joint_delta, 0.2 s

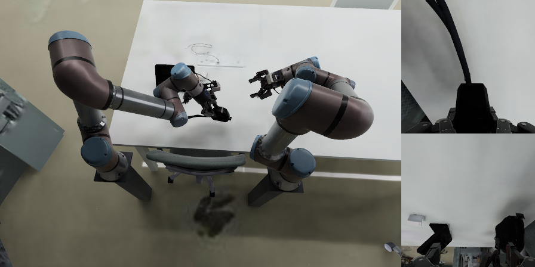R joints 67 -94 128 -93 -43 -129, 394 -240 164, -3 82 -58, -100 -4 0, 87. L joints 25 -75 124 -167 -110 32, 284 -73 111, -12 -56 -82, 98 -20 0, 45. Camera -318 -29 1092, 43 2 -90, 6 -100 0

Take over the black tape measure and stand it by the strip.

R500500500500500500501 L535571378530535434460
